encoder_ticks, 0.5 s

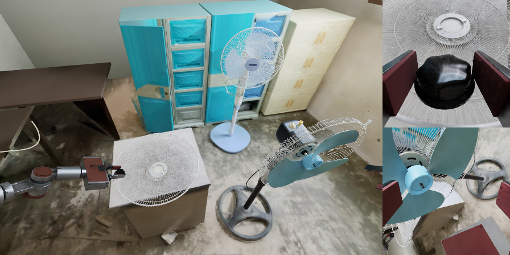R joints 62 -28 -56 -97 94 57 29, 387 -642 312, 67 30 -68, -44 -59 -68, 84. L joints -109 -43 151 -76 52 -24 -84, 543 352 112, 40 -68 -62, -86 -51 0, 47. Torso joints 72. Base. Camera 62 3 886, 71 0 -70, -1 -100 0
2752,1733,1416,944,3120,2701,2377,84,809,1564,3766,1184,2639,1777,1088,47,72,0,0,2048

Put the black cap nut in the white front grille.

2752,1733,1416,944,3120,2701,2377,84,778,1516,3780,1222,2732,1780,1002,6,72,0,0,2048
